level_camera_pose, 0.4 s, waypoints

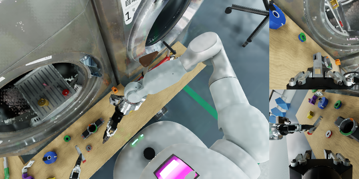R -156 851 8, -49 50 -71, -12 77 62, 37. L -280 880 -79, 7 40 91, 41 -84 34, 24. Camera 1180, 0 95 31, 100 0 0
R461713252451550429488577562037 L430720230507540591541416534024

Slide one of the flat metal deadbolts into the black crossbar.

R462713250444539427506590544036 L436720233502535594514407534007
